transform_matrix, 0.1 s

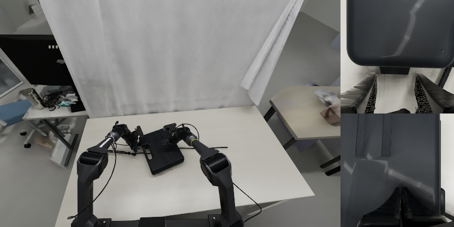R 446 -57 77, 29 31 -91, 40 -90 -17, 0. L 455 157 27, 9 -25 -96, -92 -40 2, 43. Camera -62 -34 939, 65 -3 -76, -3 -100 1
right matrix: 0.867 0.402 0.293 0.446 0.313 -0.899 0.307 -0.057 0.387 -0.174 -0.906 0.077; gripper: 0.000
left matrix: 0.392 -0.915 0.094 0.455 -0.880 -0.403 -0.251 0.157 0.268 0.016 -0.963 0.027; gripper: 0.043

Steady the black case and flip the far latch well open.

right matrix: 0.877 0.398 0.269 0.441 0.317 -0.901 0.297 -0.061 0.361 -0.175 -0.916 0.068
left matrix: 0.343 -0.919 0.196 0.459 -0.808 -0.395 -0.438 0.154 0.480 -0.009 -0.877 0.030
